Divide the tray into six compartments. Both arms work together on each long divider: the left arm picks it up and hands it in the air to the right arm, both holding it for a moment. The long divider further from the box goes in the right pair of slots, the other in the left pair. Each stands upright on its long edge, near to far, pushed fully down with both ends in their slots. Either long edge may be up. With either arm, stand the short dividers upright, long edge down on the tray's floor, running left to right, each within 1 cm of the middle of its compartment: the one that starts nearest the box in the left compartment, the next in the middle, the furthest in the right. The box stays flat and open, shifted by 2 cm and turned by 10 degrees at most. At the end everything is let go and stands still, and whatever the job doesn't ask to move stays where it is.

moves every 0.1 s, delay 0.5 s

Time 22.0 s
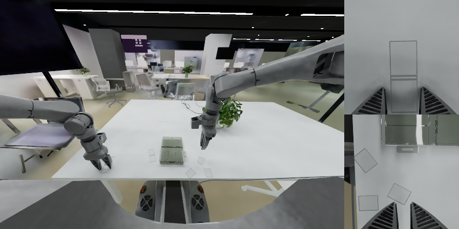C531 R545618355500600500502500600020e604505311 L395647337500600500599500515050e380501284 E500530

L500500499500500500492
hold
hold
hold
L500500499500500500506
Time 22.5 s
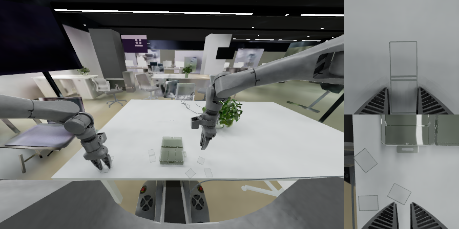C531 R545618355500600500502500600020e604505311 L395648337500600500599500515039e380501285 E500530

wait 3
R490499501501493503500 L501495500
R480499503502487506500 L501490500
R468498503504480509500 L504476500
R460498504505475512500 L507465500500500498500
R457498503505474513500 L527461506501501492500
R458498503505474513500 L545462510501502486500
R459500502505474512500 L558473512501503483500
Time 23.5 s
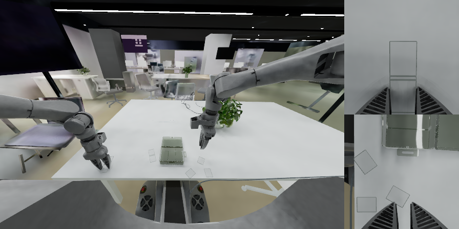C531 R542618356497600501495499600020e605505311 L394647338499600500599501515037e380501284 E500530

R459501501505474512500 L561483513500504482500
R458501501506474512500e500524503 L563490509499504482500
R457501502508475512500e499525504 L562493507499504482500
R460505499510477512500 L563495507500504480500
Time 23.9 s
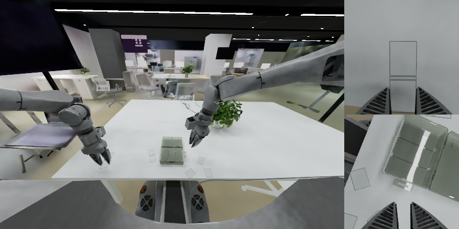C531 R526617359480598505463488592020e607506309 L401634338506600500599495514037e379498280 E500530

R459503500513477512500 L561497508500504480500
R458501500513477512500 L561499507500504479500
R457501501513477512500 L561500509501504479500
R458502501514478512500 L551502506500503482500
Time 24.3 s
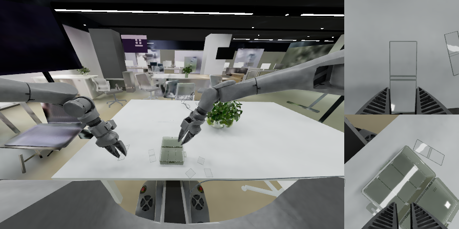C531 R509615361462592504435470570020e608512309 L426626345531595502595469509037e382496284 E500530

R458502499514478512500 L541503504500502486500
R465502498511481510500 L522503502500501493500
R472503497508485508500e484521510 L506503500
R485504497504492504500e491515505
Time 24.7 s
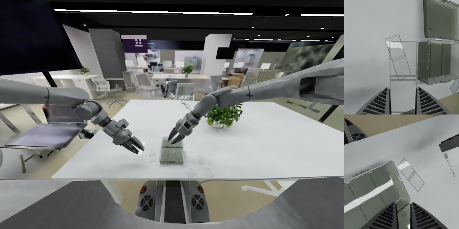C531 R492615363445583506424447539020e605519312 L452623350558581501581442502037e385499292 E500530

R496506495 L501500502
R499503497 L501500502
R500502498 L501500502
R500501498
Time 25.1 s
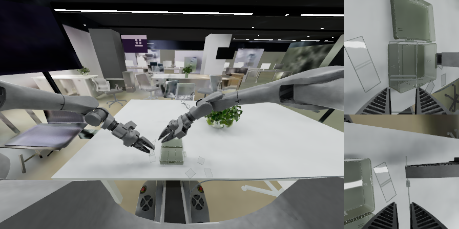C531 R476614365431572503428431505020e600525316 L465623352570571500571430499037e388504298 E500530

R500501498
hold
hold
hold
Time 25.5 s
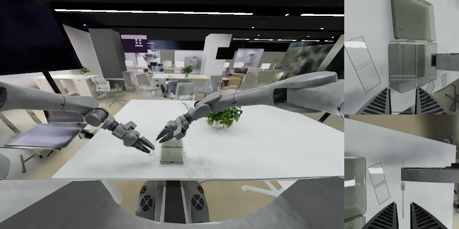C531 R474615364429571502429429501020e598528317 L465623352570571500571430499037e388504298 E500530

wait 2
R492507500501499500500
R483514500501498501500
R481517500
R484516501
R489511501
R493507502
R496503502501500499486
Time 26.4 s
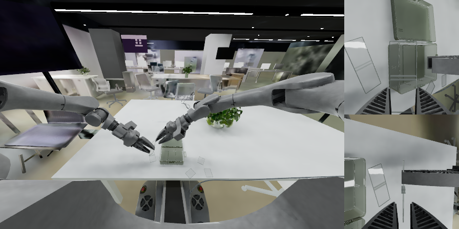C531 R472617364429571501429429499020e597529317 L466623352570571500571430499037e388504298 E500530

R498501502501501499486
R500500502
R500499502
R500500502500500500496
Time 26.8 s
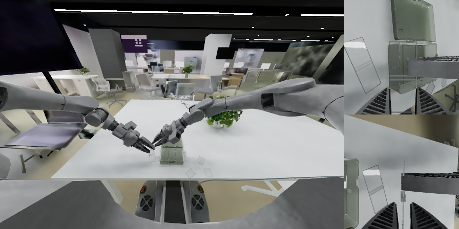C531 R467622363429570500430429499020e592533319 L466623352570571500571430499037e388504298 E500530

R500500502
hold
hold
hold
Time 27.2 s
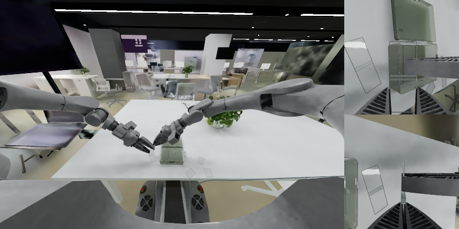C531 R466622363429571501429429499001e592533320 L465623352570571500571430499037e388504298 E500530

hold
L500499499500500500515
L500499499500500500515
L500500499500500500510
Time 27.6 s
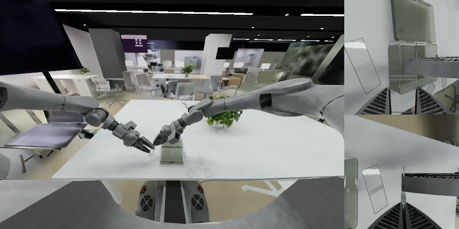C531 R466623363429571501429429499001e592533320 L465623353570571500571430499037e388504298 E500530

hold
hold
hold
hold
L492492500
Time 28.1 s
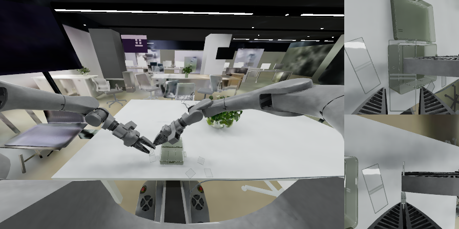C531 R466623364429571501429429499001e591533320 L466623352570571500571430499049e388504298 E500530

L484485501499499502500
R513498499499503494499 L481488503499496509500
R526497499498505488499 L484492505498493515500
R539497502497508482499 L496499504498493518500
R545499502496510477499 L503506507499493519500
R547499502497511475499 L507510505499493519500
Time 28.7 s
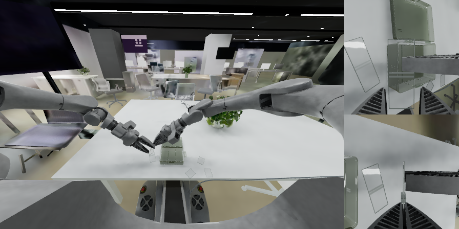C531 R466623364429571501429429499001e592532320 L464621352570571500571430500050e388503297 E500530

R546498502497511476499e491479505 L506512505498493519500
R546500501496511476499e486484507 L506513504498493519500
R545502500496510476499 L506515504498493520500e528494525
R535510501497508481499 L507515503497493520500e523510525
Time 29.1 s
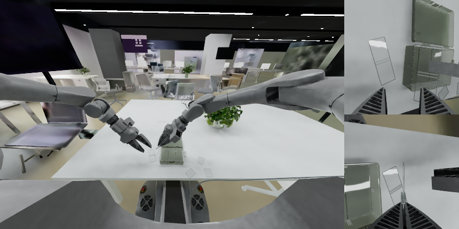C531 R478623362445583502417445509001e593526320 L459621352553585502584447510050e388496295 E500530

R525519501498506486499 L507519498496492519500
R513516500499503492499 L504521492496493516500
R504511498 L501525487497494511500
R502505498 L503514493499498506500
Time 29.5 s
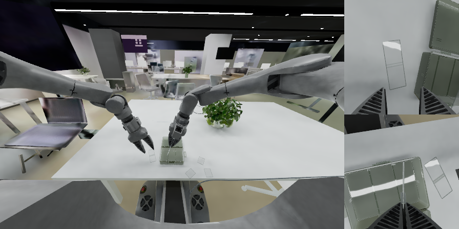C531 R497624362477597503406477525001e589518322 L461625355528596504593471522050e396491302 E500530

R503503499e499494500 L503505497
R502502499e499494500 L501502498
R500498502
hold
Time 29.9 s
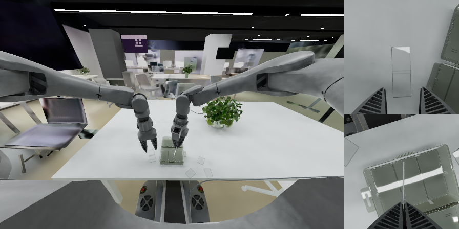C531 R505629363494600502405493532001e583517325 L463630356504600502595495532050e402499310 E500530

hold
hold
R500501501501500501499
R500504501
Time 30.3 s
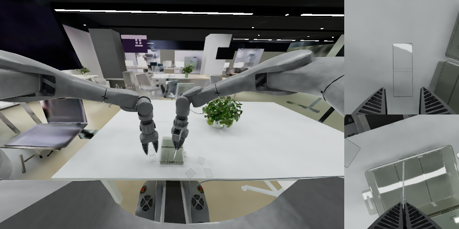C531 R506630362495600501405494532001e582516325 L464632355501600502594499533050e404500313 E500530

R501506501501498500499
R501508501500496500499
R501508499500496500499
R500508498500491500499
R499508497499485500499
R499507497499488499499
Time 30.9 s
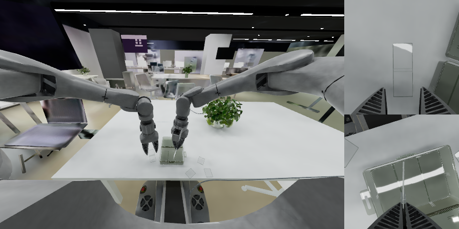C531 R505630363493600502405493531001e583516325 L464632355501600502594499533050e405500313 E500530

R500500500500500500499
R500500500500500500499
hold
hold
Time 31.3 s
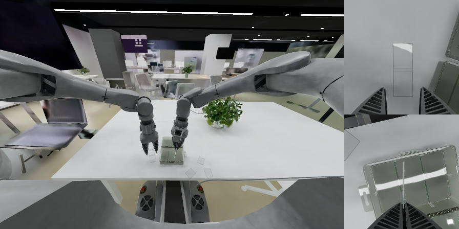C531 R505632364493600503403492522001e582517325 L464632355501600502594499533050e405500313 E500530

hold
hold
R500499499
R500497499
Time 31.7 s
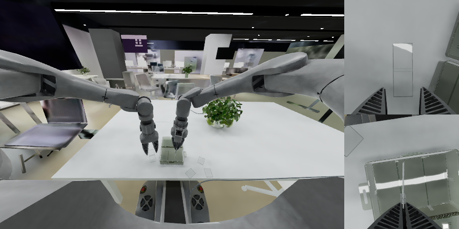C531 R505632364493600502402492517001e581517325 L464632355501600502594499533050e405500313 E500530

R501497498499502500499
R502497498497504500499
R502497498497505500499
R502498497497505500499
R501499495496506500499
R502499497496506501499
R502501498498504500499e499495500
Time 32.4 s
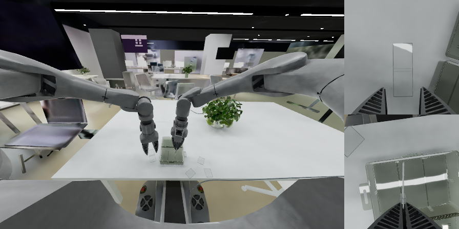C531 R505632363493600501402493517001e581517326 L464632355501600502594499533050e405500313 E500530

R502502498e498493500
R499499502
R499498502
hold
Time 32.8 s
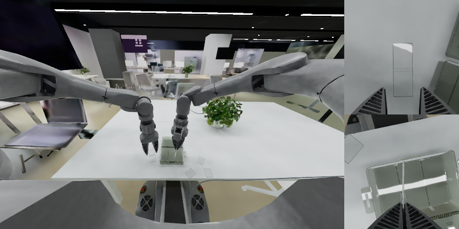C531 R505631362492600497403493524001e581517326 L464632355501600502594499533050e405500313 E500530

hold
hold
hold
hold
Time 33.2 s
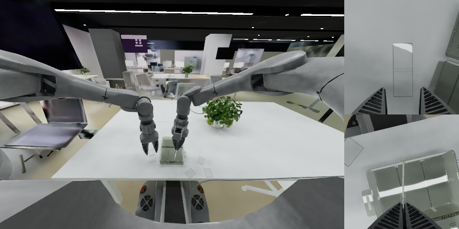C531 R505631362493600496404494526001e581516326 L464632355501600502594499533050e405500313 E500530

R500501500
R500502500
R500503500
R501504500
R501506499
R501507499
R500507499500498500499
R500506499500496500499
R500505498499493500499
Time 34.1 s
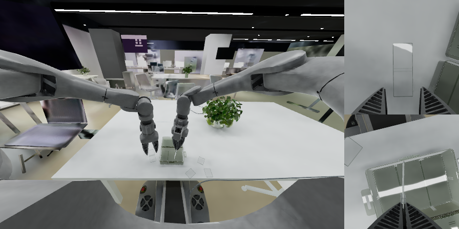C531 R505631362492600496404494527001e580516326 L464632355501600502594499533050e405500313 E500530

R500505498499492500499
R499504498500491500499e494500502
R498504498500491500499e494500502
R499502499500491500499
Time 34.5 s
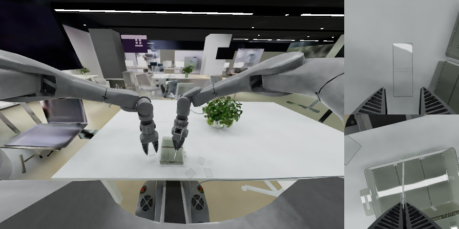C531 R505633363492600496404493526001e580517326 L464632355501600502594499533050e405500313 E500530

R499501500500491500499
R498502498500492500499
R498503498500493500499
R498503497500495500499
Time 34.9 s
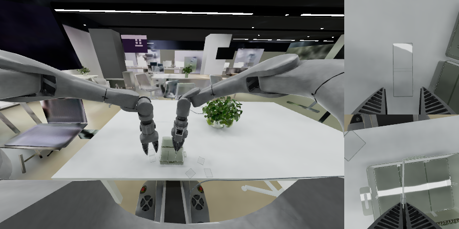C531 R505634362493600495401493516001e578518326 L464632355501600502594499533050e405500313 E500530

R498502497499496500499
R499502498
R500503498
R500503498
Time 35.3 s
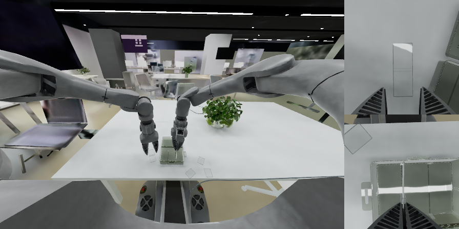C531 R505634363493600495400494505001e576518327 L464632355501600502594499533050e405500313 E500530

R500503498
R500502498
R500502498
R500502498
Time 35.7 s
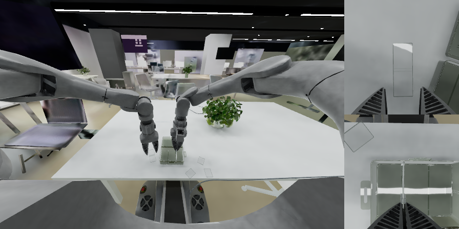C531 R505635363494600494400494502001e575519327 L464632355501600502594499533050e405500313 E500530

R500502498
hold
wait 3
R499500500
hold
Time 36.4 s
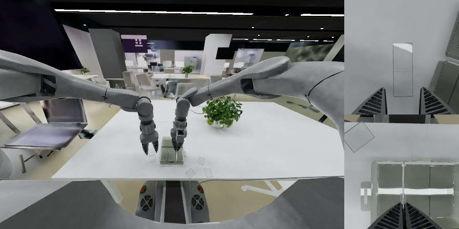C531 R505636362494600494400494501001e575520327 L464632355501600502594499533050e405500313 E500530

hold
hold
R500501500
hold
R500501500
R500502500
R500502500
R500502500
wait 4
R500503500
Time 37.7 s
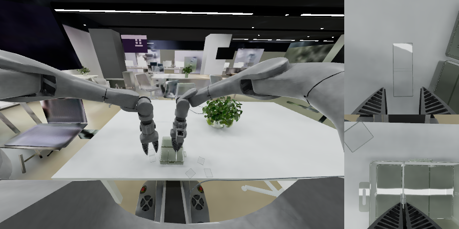C531 R504636362494600494400494501001e575520327 L464632355501600502594499533050e405500313 E500530

R500505500
R501505500
R501505500
R501506499
R501506499
R501506500
R501506500
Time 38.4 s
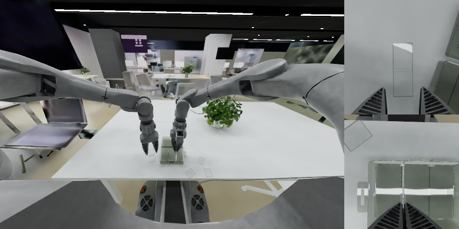C531 R504637363493600494400493501001e574521327 L464632355501600502594499533050e405500313 E500530

R501505499
R501504500
R501504501
R501503500
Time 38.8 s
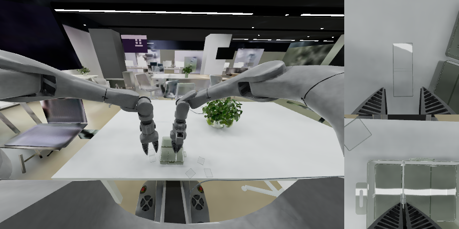C531 R504639363493600494400493500001e574522327 L464632355501600502594499533050e405500313 E500530

R501503500
R501502500
hold
hold
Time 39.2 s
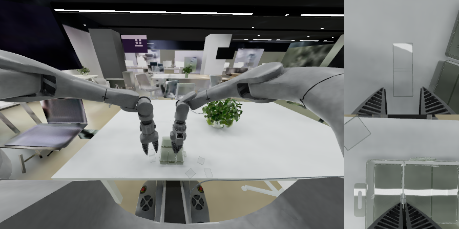C531 R504641362493600494400493500001e574523327 L464632355501600502594499533050e405500313 E500530

hold
hold
hold
hold
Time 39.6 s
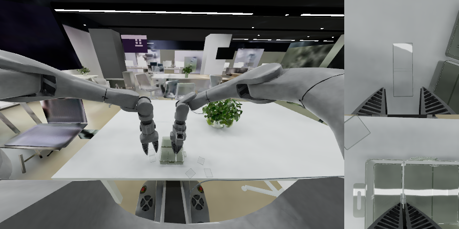C531 R504642363494600494400494501001e573524328 L464632355501600502594499533050e405500313 E500530

R501501501
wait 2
R500500500500500500519 L500511500
R500500500500500500519 L500522500499500500500
R500500500500500500515 L499529502
L500530502499500501500
R500488500 L500521500e512507508
R500479500 L500511501
R499475501 L501503503
R499483501 L500500504
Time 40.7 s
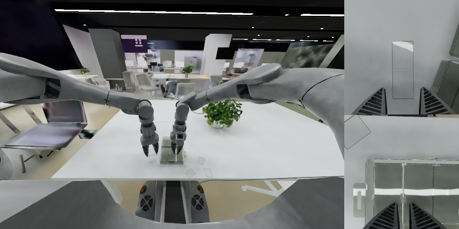C531 R504642363494600494400494501017e574524327 L464638355501600501594499533050e406502314 E500530

R499485501 L500500503
R499485500 L499500503
R499484501 L499500503
R500487500 L499500503
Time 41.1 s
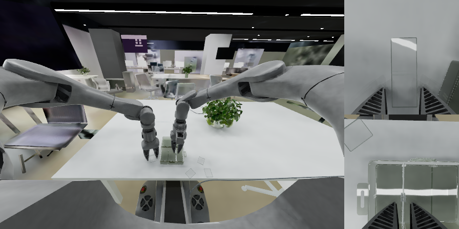C531 R504638362494600493400494501019e574522327 L464645354500600500595500533050e409506317 E500530

R499488500 L500500502
R499489500 L500500501e504495501
R499489501 Le504495501
R499490500 L501497503
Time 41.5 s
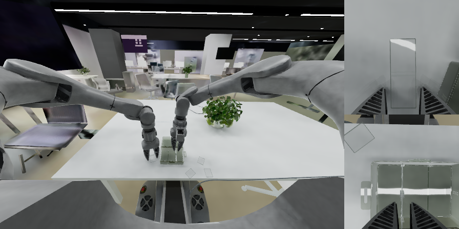C531 R504633362494600494400494501019e575519327 L464645354500600500594500533050e410506317 E500530

R499491500 L501498502
R499493500
R499495500
R499496500
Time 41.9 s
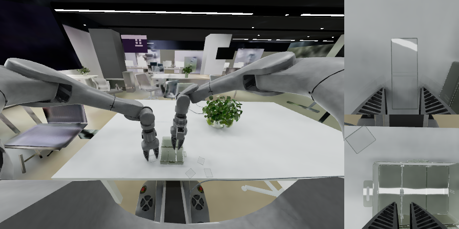C531 R505630363494600494400494501019e576517327 L464646354500600500594500533050e410505317 E500530

R499496500
R499497500
R499498500
hold
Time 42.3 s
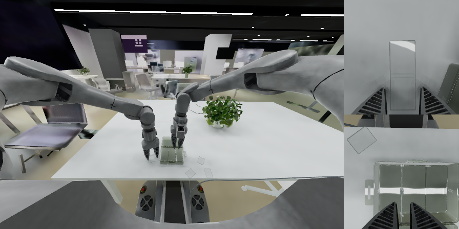C531 R505629363494600494400494501019e576516327 L464645355500600500594500533050e410505317 E500530

hold
hold
L500502500
L500505501
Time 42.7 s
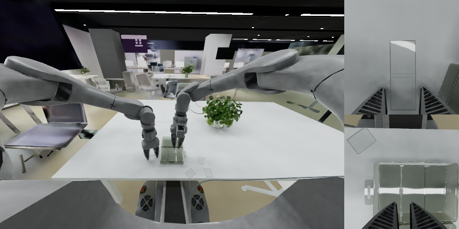C531 R504628363494600494400494501019e576515327 L464645355500600500594500533050e411505318 E500530

L499505501
L499505499
L500505499
L500504499
L499502499
L499501499
L499501499
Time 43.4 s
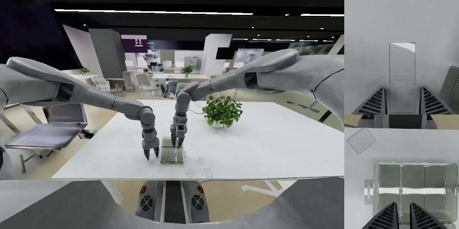C531 R504628363494600494400494501019e576515327 L464646356500600500594500534050e411505318 E500530

L499501498
L500501498
hold
hold
hold
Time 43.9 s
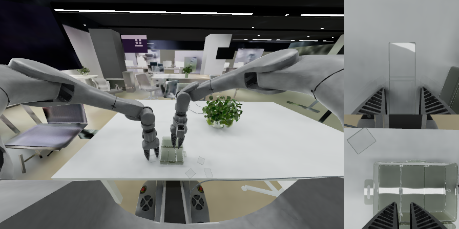C531 R504628363494600494400494501019e576515327 L464647356500600500594500534050e411506318 E500530

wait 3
L500500500500500500483
L500500500500500500483
L500500500500500500492
hold
hold
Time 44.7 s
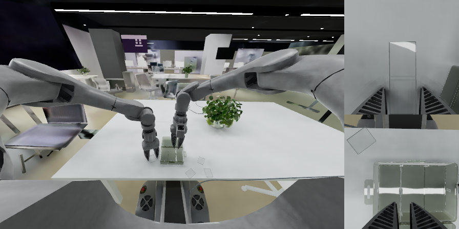C531 R504628363494600494400494501019e576515327 L464647356500600500594500533050e411506318 E500530

hold
L500500500500500500506
L500500500
hold
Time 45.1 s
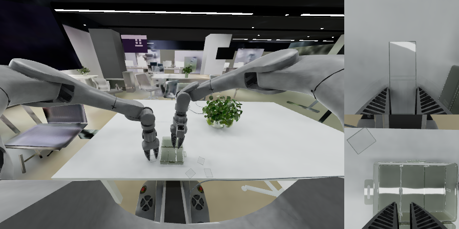C531 R504628363494600494400494501019e576515327 L464647355500600500594500533037e411506318 E500530

hold
R494498500501500504500 L500495500
R488495501501500508500 L500490501
R484493504502501512500 L500477501500500499500
R480491504502501515500 L501467500
R479491503502502516500 L502460500501503490500
R479492502502502516500 L501459496502506483500
R479493501502501516500 L499468498504508478500
R479493502502501516500 L500478499504508476500
R480494501501502516500 L498486496504508476500
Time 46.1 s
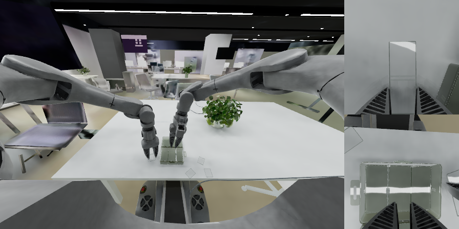C531 R498625363481598495402481500019e581516326 L464642355500600500595500533037e408503316 E500530

R480494500501502517500 L497489498505507476500
R479494501501501516500 L498493495505507476500
R479494501501501516500 L498496495505507476500
R483496500501501513500e510522491 L497498494504505480500
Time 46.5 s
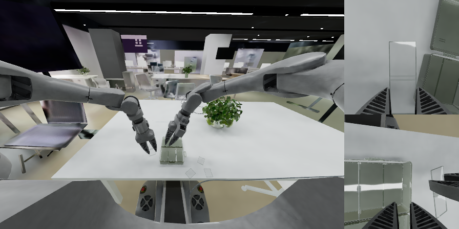C531 R488621363459591498409459500019e589518322 L466629354525597503594475522037e394501304 E500530

R488499499500501511500e508521492 L497500494503504485500
R495503498499501506500 L498500497502502492500
R501504498
R501502500
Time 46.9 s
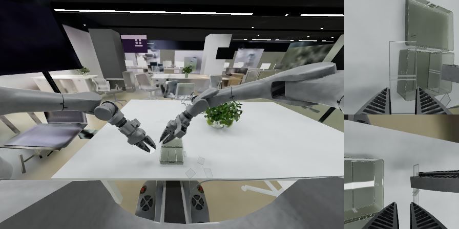C531 R478616364438579500421438500019e595524319 L467624354557582506582443506037e383507292 E500530

R500502500
R501502500
R501502500
hold
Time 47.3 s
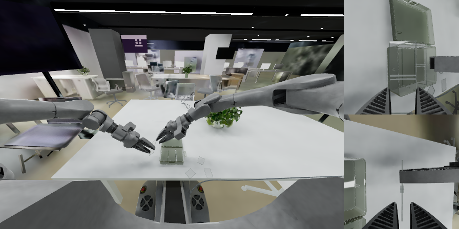C531 R474615364429571501429429501019e598529317 L466624352571571506571429499037e381512289 E500530

hold
hold
hold
hold
R492507500501500500500
